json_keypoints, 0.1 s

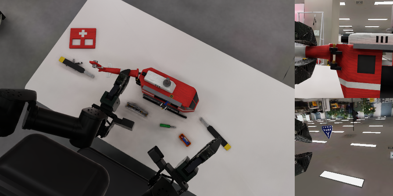R 373 -268 276, 87 -31 39, -38 8 92, 21. L 476 141 110, 100 3 -7, -7 -4 -100, 24. Camera 168 -121 1179, 23 13 -97, 49 -87 0
{"right": {"points": [268.7, -229.8, 229.9, 380.4, -269.3, 257.4, 365.1, -265.9, 294.8]}, "left": {"points": [356.5, 136.3, 117.9, 474.6, 139.6, 87.7, 477.6, 141.5, 131.3]}}

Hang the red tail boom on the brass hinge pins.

{"right": {"points": [268.7, -229.6, 229.9, 380.6, -269.2, 257.2, 364.8, -265.7, 295.4]}, "left": {"points": [362.4, 149.0, 118.5, 480.8, 138.2, 99.6, 482.4, 138.7, 119.5]}}
